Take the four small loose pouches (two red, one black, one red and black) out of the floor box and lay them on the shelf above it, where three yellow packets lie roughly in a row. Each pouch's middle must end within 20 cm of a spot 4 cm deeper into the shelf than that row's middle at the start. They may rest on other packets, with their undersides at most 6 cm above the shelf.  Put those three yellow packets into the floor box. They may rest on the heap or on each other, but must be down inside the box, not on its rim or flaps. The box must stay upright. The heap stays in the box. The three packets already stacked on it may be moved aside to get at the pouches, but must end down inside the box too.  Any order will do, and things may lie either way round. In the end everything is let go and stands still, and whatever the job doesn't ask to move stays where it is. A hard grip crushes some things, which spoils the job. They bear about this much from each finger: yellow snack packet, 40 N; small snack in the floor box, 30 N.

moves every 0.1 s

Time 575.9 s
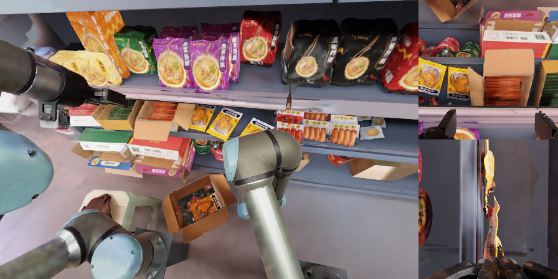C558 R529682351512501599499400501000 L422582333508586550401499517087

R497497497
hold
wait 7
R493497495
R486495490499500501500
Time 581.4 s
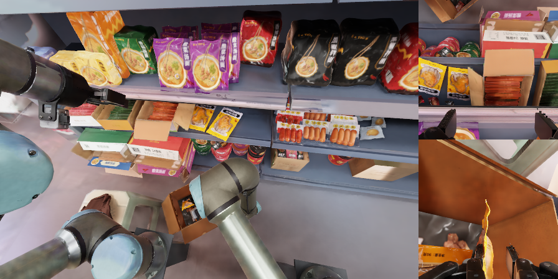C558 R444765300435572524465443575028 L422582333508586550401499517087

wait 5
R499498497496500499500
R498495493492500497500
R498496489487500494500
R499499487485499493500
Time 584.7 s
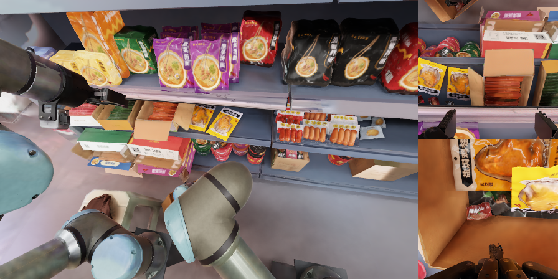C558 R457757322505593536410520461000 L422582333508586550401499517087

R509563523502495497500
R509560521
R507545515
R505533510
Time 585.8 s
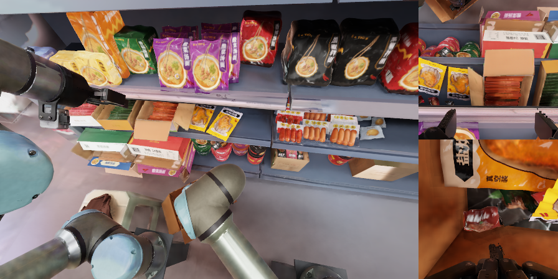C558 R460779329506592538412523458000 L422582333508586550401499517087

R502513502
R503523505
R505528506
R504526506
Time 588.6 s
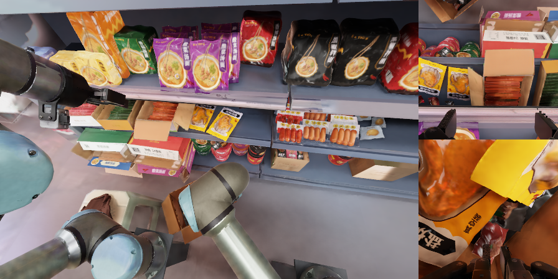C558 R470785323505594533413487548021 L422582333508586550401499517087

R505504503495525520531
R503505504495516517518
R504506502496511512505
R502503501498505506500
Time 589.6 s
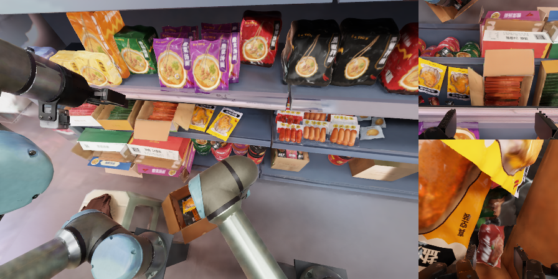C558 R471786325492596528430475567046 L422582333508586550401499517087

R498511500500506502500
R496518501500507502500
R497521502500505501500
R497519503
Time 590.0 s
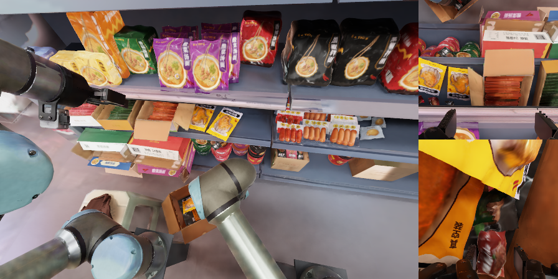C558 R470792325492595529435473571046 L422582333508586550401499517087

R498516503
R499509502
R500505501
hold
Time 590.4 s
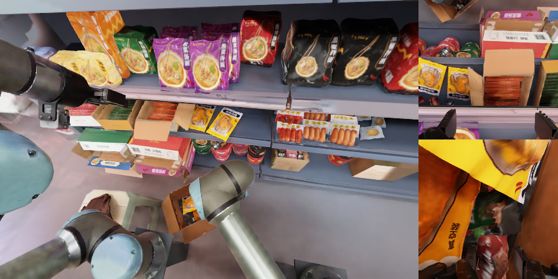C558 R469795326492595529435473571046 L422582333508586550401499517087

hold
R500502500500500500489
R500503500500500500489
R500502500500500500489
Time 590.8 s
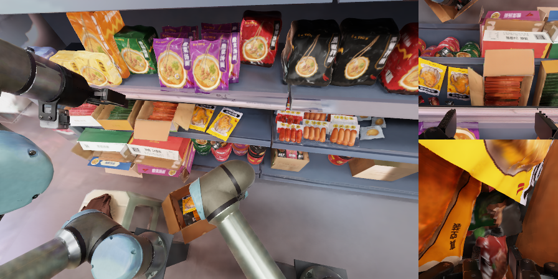C558 R469796326492595529435473572035 L422582333508586550401499517087

hold
R497495499
R494490498
R495477495
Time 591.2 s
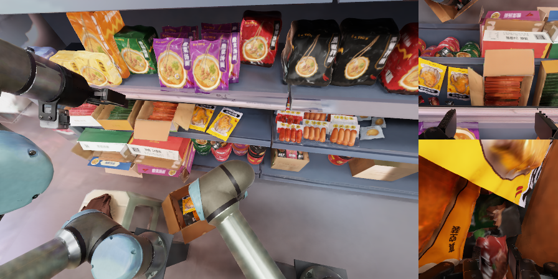C558 R468794325493596528435474572034 L422582333508586550401499517087

R498469494
R503461492
R504459492
R503465494
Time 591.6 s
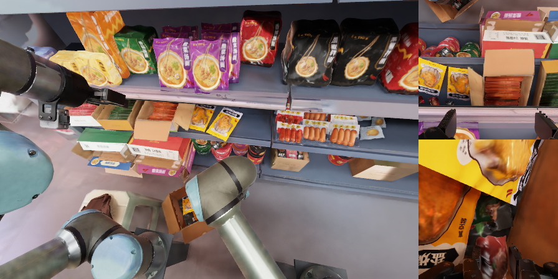C558 R470782322493596528435474572034 L422582333508586550401499517087

R502474496
R500487499
R500493500
R499497502
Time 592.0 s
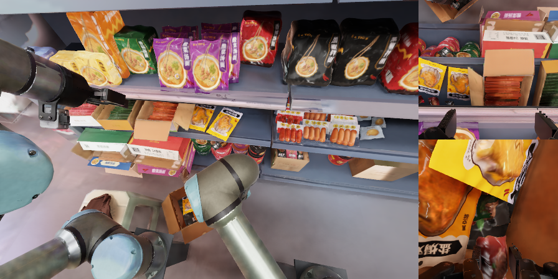C558 R470777321493596528435474572034 L422582333508586550401499517087

R499498501
R499498501
R499498501
R499498501
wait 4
R500492498
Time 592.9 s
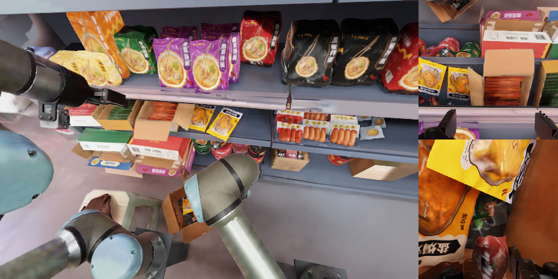C558 R470776321492595529435473572034 L422582333508586550401499517087

R500485495
R501466489
R501454485
R503437483500498500500
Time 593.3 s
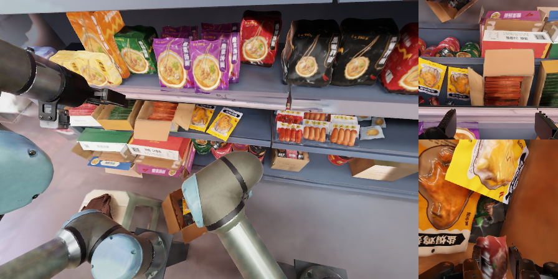C558 R470764317492596529435473571034 L422582333508586550401499517087

R504432484500497499500
R512428491502490497500
R517429499503485495500
R526432511505477492500
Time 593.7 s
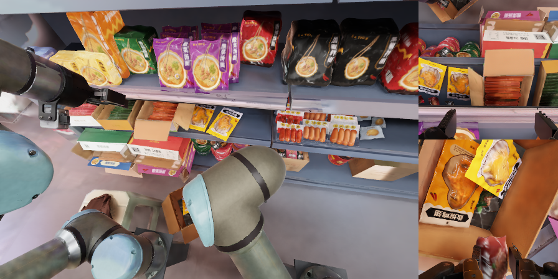C558 R475738315492595530425475561034 L422582333508586550401499517087

R530433518505474491500
R534436522506471490500
R534436523506470490500
R534437523507470489500
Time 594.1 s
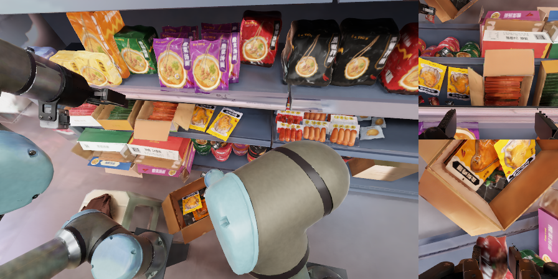C558 R486715322492594534406482529034 L422582333508586550401499517087

R534437524507470489500
R535437524507470490500
R535438524506470490500
R539444528507476491500
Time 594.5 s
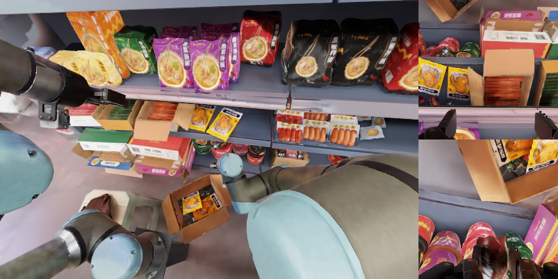C558 R499692331491591539401493491034 L422582333508586550401499517087

R543449532509482492500
R550461539511493496500
R554469542512500498500
R557478545512507501500
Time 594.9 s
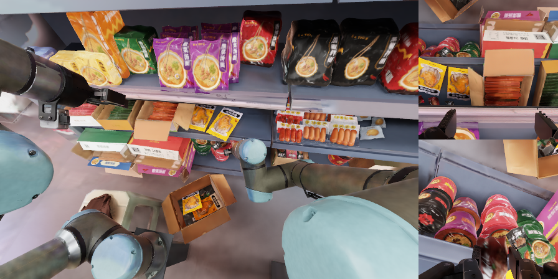C558 R516678345492586551402501482034 L422582333508586550401499517087

R557480546513508501500
R554484545512509502500
R551487544512508502500
R540494538509506501500
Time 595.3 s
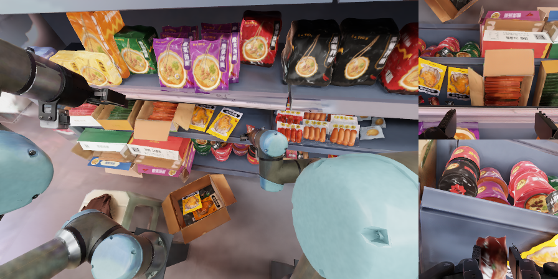C558 R535672361496577564400500493034 L422582333508586550401499517087

R530499533507504501500
R516508527503503500500
R512511526502502501500
R505517524
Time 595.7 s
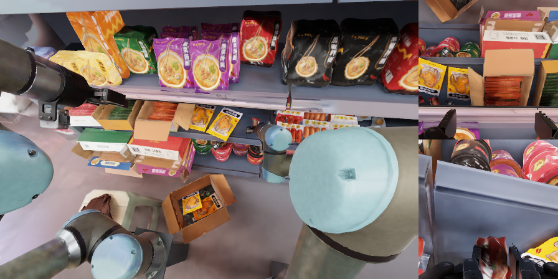C558 R542674371498574568400500497034 L422582333508586550401499517087

R502519523
R499519519
R500516516
R500509509
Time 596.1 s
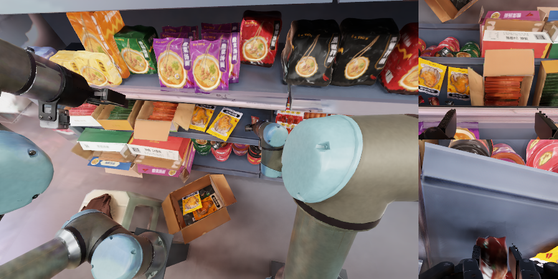C558 R542680378497573568400500496034 L422582333508586550401499517087

R500505504
hold
hold
R500502501500500500515
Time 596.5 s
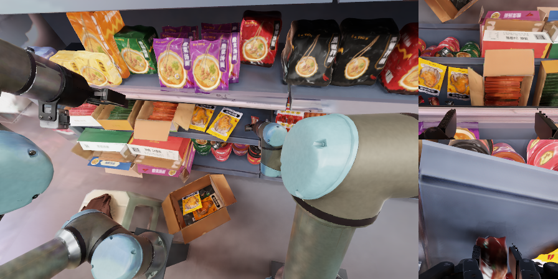C558 R542680378497573568400500497035 L422582333508586550401499517087

R500502502500500500515
R500502502500500500514
hold
hold
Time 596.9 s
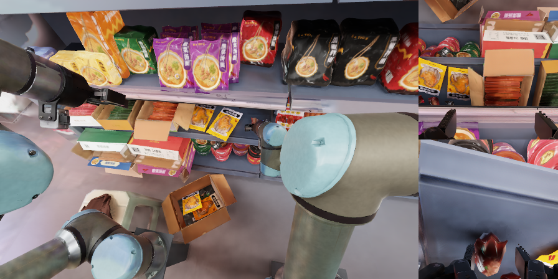C558 R542681379497573568400500497049 L422582333508586550401499517087

hold
hold
R500494493
R500489487
R499478475
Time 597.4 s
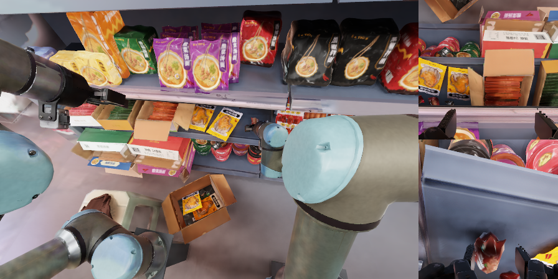C558 R542679376497573568400500497049 L422582333508586550401499517087

R498473470501500500500
R486474464504500500500
R475480465507500500500
R455488464512501501500
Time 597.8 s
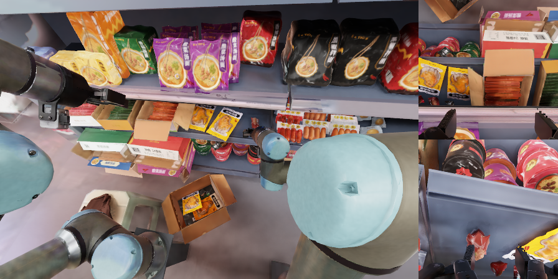C558 R536670364497569572400500497049 L422582333508586550401499517087

R444493464515502503500
R442501469516505510469
R451505475515507516469
R463509484514511526470
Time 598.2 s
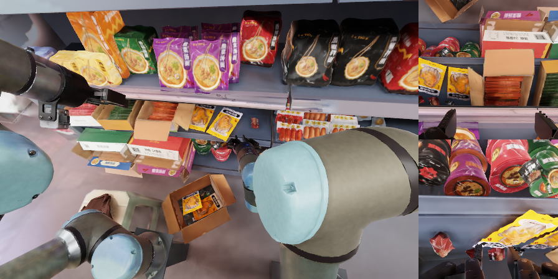C558 R517670354494553584401486502025 L422582333508586550401499517087

R468511488514513531487
R474513492514515536500
R475512493514515537500
R476513493514515538500
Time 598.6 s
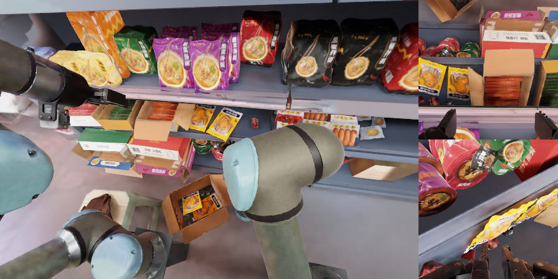C558 R507674350491534594418444513018 L422582333508586550401499517087

R476512494514514538500
R476512493514514538500
R476512493514515538500
R476512493513515537500
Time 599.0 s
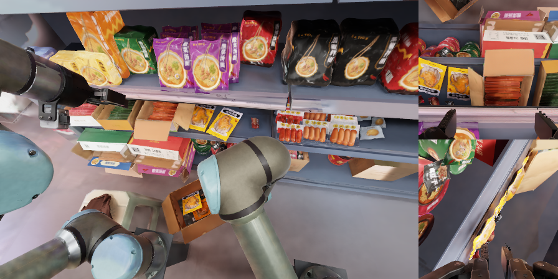C558 R498678348498514599457411512018 L422582333508586550401499517087

R477513493513515537500
R482512498511512531500
R485511503510510526500
R493510517506506516500
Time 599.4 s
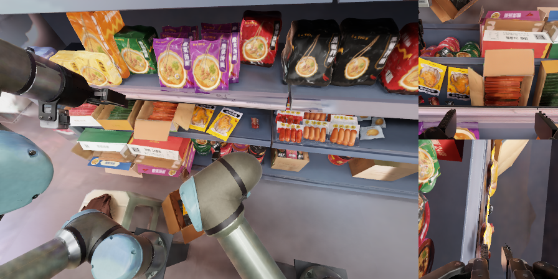C558 R492682348510502599494400502018 L422582333508586550401499517087

R497510526504504510500
R503509529501502504500
R503507525
R503504514
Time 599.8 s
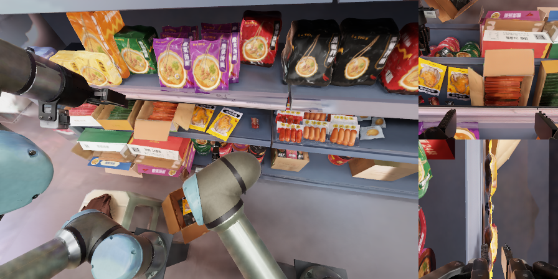C558 R492685357513500599500400500018 L422582333508586550401499517087

R501502507
hold
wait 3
R501501507
R502500513
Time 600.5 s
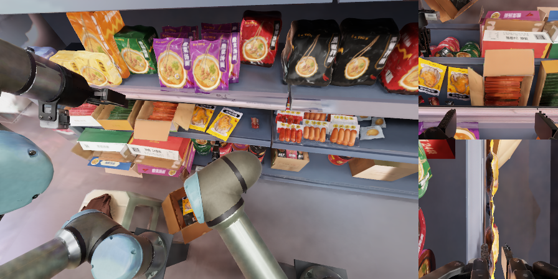C558 R492685359513500599500400500018 L422582333508586550401499517087

R503500522
R503500526
R504500527
R504499524
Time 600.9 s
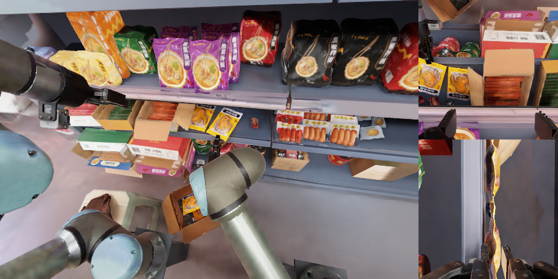C558 R493685368513500599500400500018 L422582333508586550401499517087

R503497518
R501494513
R501493509
R501492508
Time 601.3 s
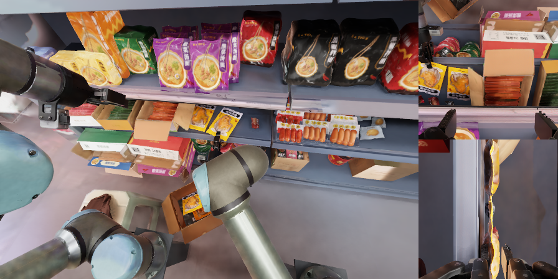C558 R494684373513501599500400501018 L422582333508586550401499517087

R501495506
R500496503
R500497501
R500497500
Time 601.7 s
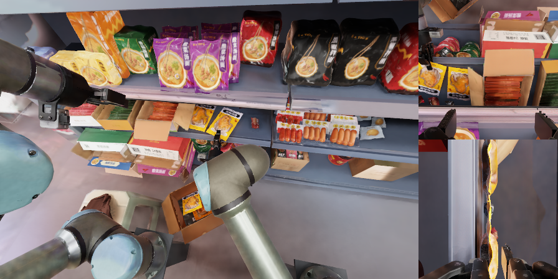C558 R494684374513501599500400501018 L422582333508586550401499517087

R500497501500500500482
R500497502500500500482
R500497502500500500483
hold
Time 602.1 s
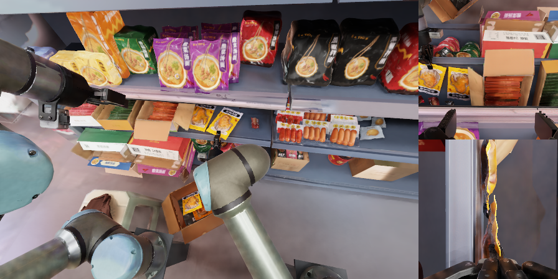C558 R494683374513501599500400501000 L422582333508586550401499517087

R497498495
R493499490
R487498480
R484497474
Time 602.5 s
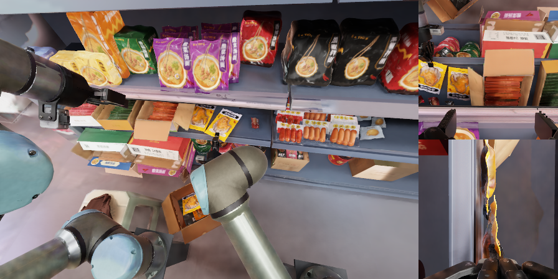C558 R491683370513501599500400501000 L422582333508586550401499517087

R485497475
R489497480
R494498490
R497498495
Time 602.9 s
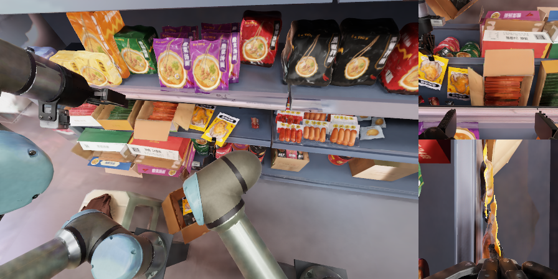C558 R488682363513501599500400501000 L422582333508586550401499517087

hold
hold
R496496493
R492492487
R483484471498499501500
